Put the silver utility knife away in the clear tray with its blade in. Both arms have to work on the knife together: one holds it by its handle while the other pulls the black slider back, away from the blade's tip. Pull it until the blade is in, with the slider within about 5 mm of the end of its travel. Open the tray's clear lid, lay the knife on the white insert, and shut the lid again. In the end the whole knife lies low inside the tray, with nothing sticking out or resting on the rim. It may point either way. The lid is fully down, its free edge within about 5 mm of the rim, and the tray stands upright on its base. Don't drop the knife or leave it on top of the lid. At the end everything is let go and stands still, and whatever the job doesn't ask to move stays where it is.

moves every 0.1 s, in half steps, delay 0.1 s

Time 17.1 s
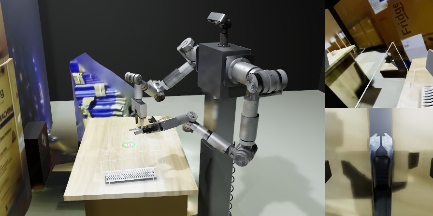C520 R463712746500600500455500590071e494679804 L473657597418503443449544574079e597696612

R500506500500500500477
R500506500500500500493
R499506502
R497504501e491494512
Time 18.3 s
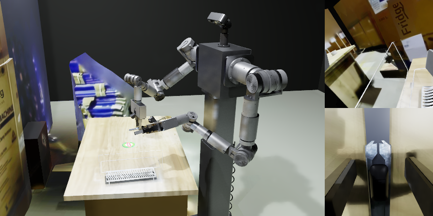C520 R462714746500600500455500590039e494679806 L473657597418503443449544574079e597696612

R502506501e492494510
R502504501e491494512
R497504503
R497504501
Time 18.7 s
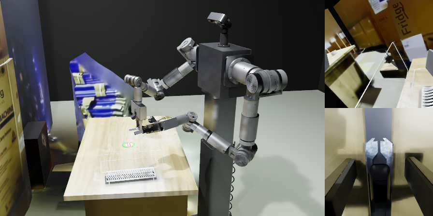C520 R462716746500600500455500589039e493678807 L473657597418503443449544574079e597696612

hold
R502504501
R500504500
R500504500
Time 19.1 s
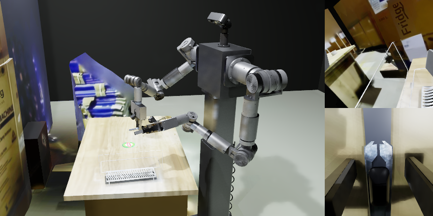C520 R462716746500600500455500589039e493678808 L473657597418503443449544574079e597696612

R500504500
R500504500
R500504500
R502504501
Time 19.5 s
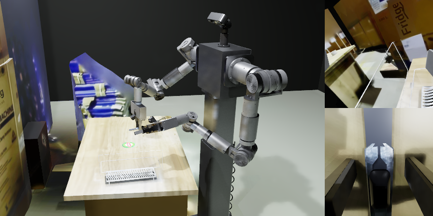C520 R462717746500600500455500589039e493678808 L473657597418503443449544574079e597696612

R502504501e495496509
R500506500e494494511
R500500500
R500500500
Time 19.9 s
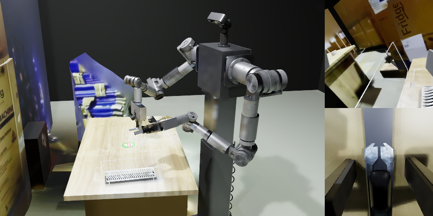C520 R462717746500600500455500589039e492678809 L473657597418503443449544574079e597696612

R500500500
R500498500
hold
R500500500500500500461
R500500500500500500461
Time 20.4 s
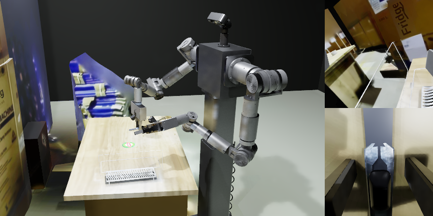C520 R462717746500600500455500589030e492678809 L473657597418503443449544574079e597696612

R500500500500500500479
R500500500500500500480
R500498500500500500480
R500484500
R500470500
R498444499
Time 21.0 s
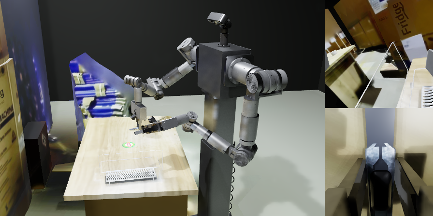C520 R462716747500600501455500589021e492677808 L473657597418503443449544574079e597696612

R498424499
R495432496
R496444494
R497470497e478480501
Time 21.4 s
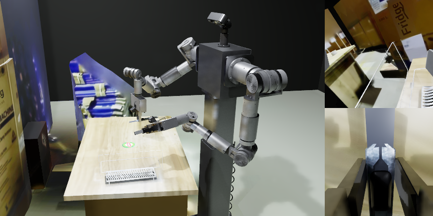C520 R463703747501600501456500590021e487673805 L473657597418503443449544574079e597696612

R497492497e487488508
R497498503
hold
hold
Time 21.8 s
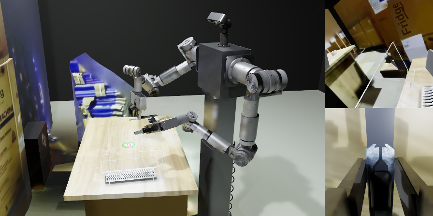C520 R462700746500600500455500589021e484671804 L473657597418503443449544574079e597696612

R493500489497504501490e498498495
R477500458492516504490e495496477
R455500418485530505490e494494453
R441496381480540508490e493488431
R430492353476548508490e493484414
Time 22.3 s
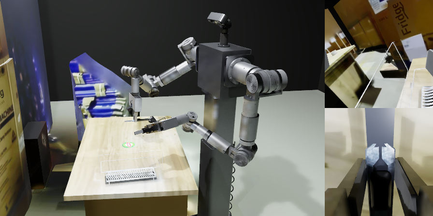C520 R455700734496600492471506596021e484670798 L473657597418503443449544574079e597696612

R424488339473552509490e494478404
R429486338473552509490e499474402
R432484340473550509490e504470401
R442482349473546509490e508468407
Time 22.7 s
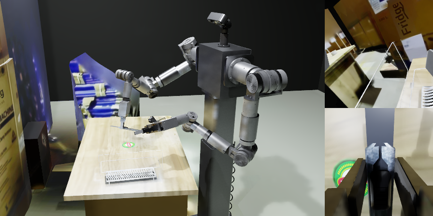C520 R438699702482596477511525596021e483665780 L473657597418503443449544574079e597696612

R455482365478540507490e512468415
R469484387481530506490e512472426
R480486414485522505490e511478446
R492492450492512504490e507486469
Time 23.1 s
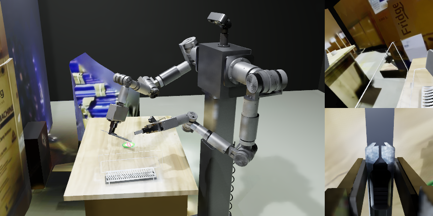C520 R427696676469590470535541584021e485660764 L473657597418503443449544574079e597696612

R499496480e503494486
R499498496
hold
hold
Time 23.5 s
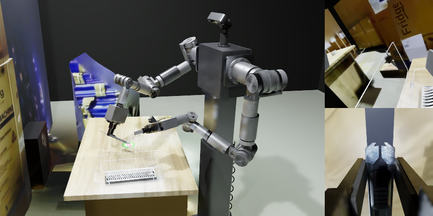C520 R427695672466589469538543582021e485658761 L473657597418503443449544574079e597696612

hold
L497504503501500498500e495500502
L484516514505502493500e484496503
L468532529509508486500e469494504
L456542546509512480500e457490506
L450552563511514474500e444484507
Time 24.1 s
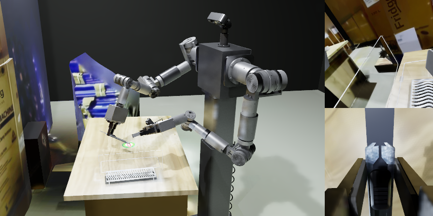C520 R427695672466589469538543582021e485658761 L469663601417512446456544578079e593695612

L446556580513520469500e435480510
L448558596510524465500e430476511
L454556609507526462500e426470511
L464554617505530462500e425466513
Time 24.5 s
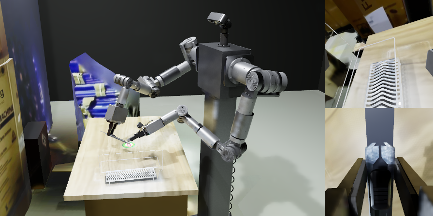C520 R427695672466589469538543582021e485658761 L459678619416538461480546587079e580691614

L476544615502532465500e430464511
L488538610498532463500e434464512
L499532604498532465500e438462514
L506522589496528471500e447466511
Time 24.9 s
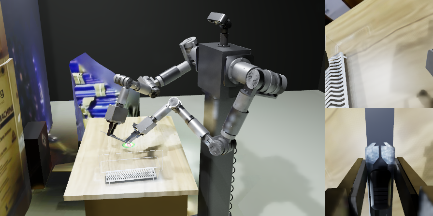C520 R427695672466589469538543582021e485658761 L456690643425563481515545588079e566684617

L509518569494524476500e459470508
L509510552495518483500e470478506
L507504528499510491500e483488505
L500500511e494496500
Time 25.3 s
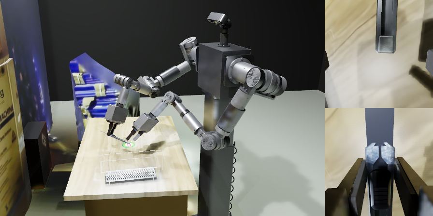C520 R427695672466589469538543582021e485658761 L458694657434574490536543583079e559679619

hold
hold
hold
hold
L496504501498502499461
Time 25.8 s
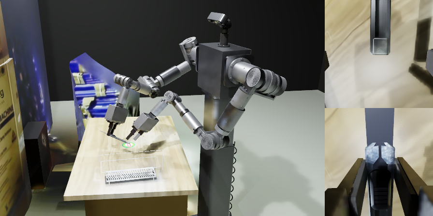C520 R427695672466589469538543582021e485658761 L458694657434575491537543582079e558678619

L493508502498502499461
L492508504500502500480
L492508504500502500495
L494506500498500499491
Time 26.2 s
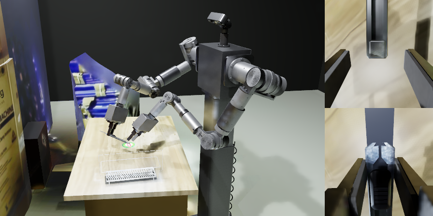C520 R427695672466589469538543582021e485658761 L457695658434575491538543582042e557678618

L494506498500500500492
L494506500
L496506501e505504510
L496506499e505504510
